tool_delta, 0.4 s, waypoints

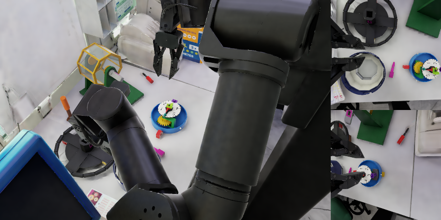R 2 686 740, -9 96 -26, 93 -1 -37, 38. L -149 727 440, 7 98 16, 91 0 -42, 20. Camera 847, 0 77 64, 100 0 0

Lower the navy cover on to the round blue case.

R500500500500500500498 L498498504500500500499
